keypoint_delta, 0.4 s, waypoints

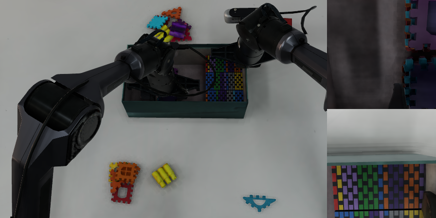R 130 779 457, 1 97 24, 100 0 -5, 2. L -61 819 393, 2 100 7, 100 -2 -6, 57. Camera 856, -8 91 40, 100 8 0

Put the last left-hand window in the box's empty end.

R500500500505500499496500500 L496438496508499501499501501
